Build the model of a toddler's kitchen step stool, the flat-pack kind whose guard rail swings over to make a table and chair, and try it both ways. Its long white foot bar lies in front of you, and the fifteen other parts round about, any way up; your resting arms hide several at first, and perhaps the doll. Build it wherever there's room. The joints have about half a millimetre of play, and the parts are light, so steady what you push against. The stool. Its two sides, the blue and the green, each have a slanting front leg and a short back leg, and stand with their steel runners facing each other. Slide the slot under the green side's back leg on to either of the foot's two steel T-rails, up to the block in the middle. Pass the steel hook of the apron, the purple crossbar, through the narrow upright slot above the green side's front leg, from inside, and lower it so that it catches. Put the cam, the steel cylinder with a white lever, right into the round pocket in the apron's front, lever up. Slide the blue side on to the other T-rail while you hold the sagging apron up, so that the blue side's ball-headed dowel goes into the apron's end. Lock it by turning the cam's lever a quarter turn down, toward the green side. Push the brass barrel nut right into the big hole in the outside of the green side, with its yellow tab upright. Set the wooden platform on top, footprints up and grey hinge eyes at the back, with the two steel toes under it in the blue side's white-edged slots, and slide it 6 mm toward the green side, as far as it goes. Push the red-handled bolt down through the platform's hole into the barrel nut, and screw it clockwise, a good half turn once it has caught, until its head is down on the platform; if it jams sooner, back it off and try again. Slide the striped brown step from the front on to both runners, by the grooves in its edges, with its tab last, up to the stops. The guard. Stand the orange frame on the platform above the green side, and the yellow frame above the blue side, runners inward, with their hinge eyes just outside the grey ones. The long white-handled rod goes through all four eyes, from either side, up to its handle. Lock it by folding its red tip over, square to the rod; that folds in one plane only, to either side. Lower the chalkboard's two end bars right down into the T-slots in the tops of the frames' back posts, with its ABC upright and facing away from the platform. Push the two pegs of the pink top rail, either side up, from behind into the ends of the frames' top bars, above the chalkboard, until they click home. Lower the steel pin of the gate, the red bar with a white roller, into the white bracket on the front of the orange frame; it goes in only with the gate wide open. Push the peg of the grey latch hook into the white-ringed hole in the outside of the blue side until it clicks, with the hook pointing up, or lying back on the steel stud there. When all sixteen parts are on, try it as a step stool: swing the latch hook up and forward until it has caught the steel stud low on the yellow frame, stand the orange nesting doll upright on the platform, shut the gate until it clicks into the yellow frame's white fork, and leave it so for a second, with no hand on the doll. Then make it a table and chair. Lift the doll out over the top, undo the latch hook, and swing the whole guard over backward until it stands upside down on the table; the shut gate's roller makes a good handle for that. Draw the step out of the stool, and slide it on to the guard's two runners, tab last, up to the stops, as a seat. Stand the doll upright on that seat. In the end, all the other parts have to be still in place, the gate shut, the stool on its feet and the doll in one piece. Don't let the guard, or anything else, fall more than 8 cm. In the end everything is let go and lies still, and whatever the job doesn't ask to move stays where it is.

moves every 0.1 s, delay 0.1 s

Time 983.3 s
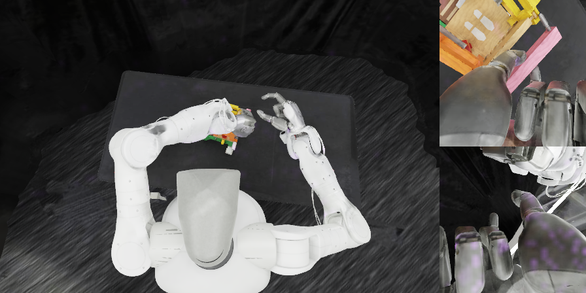C572 R536730366409517538469533411040e604742258 L523767365520576562595500469017e437683311

R493492507502496493500
R493491508502496492500
R493492508502496492500
R492493509502495492500
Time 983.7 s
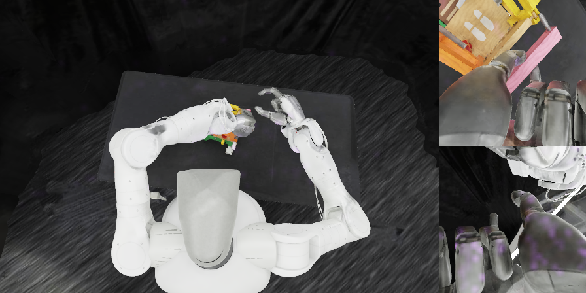C572 R533727369409526533478537410040e603741263 L523767365520576562595500469017e437683311

R490495510502495491500
R490496510502495490500
R493497507502496494500
R493500506502496494500
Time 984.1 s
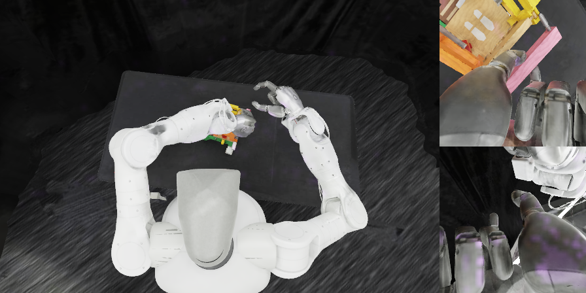C572 R530725373411537528489541410040e601739270 L523767365520576562595500469017e437683311

R491503508502495491500
R490502510502495490500
R493501507501496494500
R494503506502496495500
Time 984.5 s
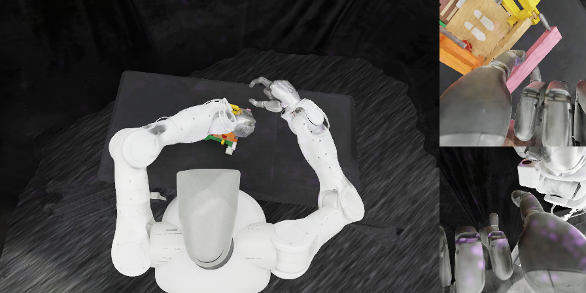C572 R527726377415547523500544410040e599737277 L523767365520576562595500469017e437683311

R492507507502496493500
R491508508502496492500
R492508508502496492500
R492509507501496493500
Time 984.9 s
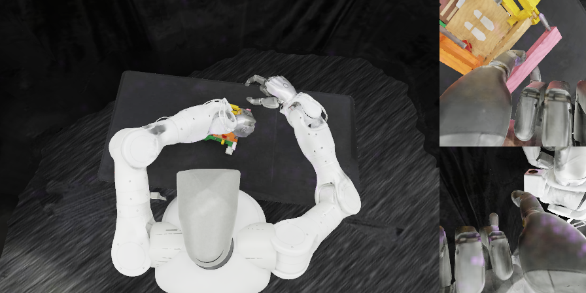C572 R524729380419555519510546412040e596736282 L523767365520576562595500469017e437683311

R493510506501496494500
R493510506501496494500
R493510506501496494500e495493511
R493510506502497494500e495492510
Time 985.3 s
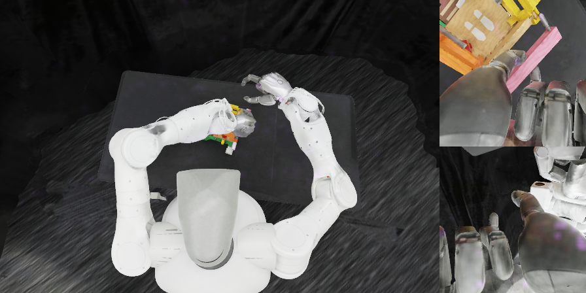C572 R521733383423562515520545413040e593735287 L523767365520576562595500469017e437683311

R496506504501498496500
R496507503501498498500
R496509503501498497500
R496509503500498497500
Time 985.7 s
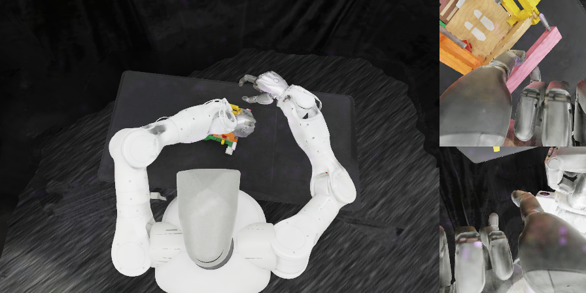C572 R520737385427566514525545414040e592733289 L523767365520576562595500469017e437683311

R496507503500498497500
R496507502501498497500
R497506502
R497506502500499498500
